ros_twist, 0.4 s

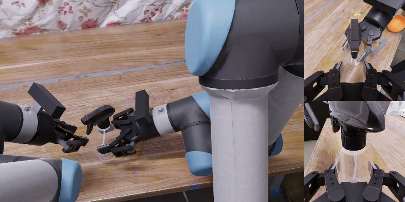R 436 88 66, 16 89 -42, 98 -18 0, 56. L 398 152 145, 34 -57 -75, -86 -51 0, 41. Camera -191 87 845, 68 -14 -72, -20 -98 0

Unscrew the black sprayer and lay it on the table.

right_twist: {linear: {x: 0.000, y: 0.000, z: 0.000}, angular: {x: 0.00, y: 0.00, z: 0.00}}
right_gripper: {position: 0.017}
left_twist: {linear: {x: 0.053, y: -0.087, z: 0.031}, angular: {x: 0.69, y: 0.42, z: 0.01}}
left_gripper: {position: 0.056}
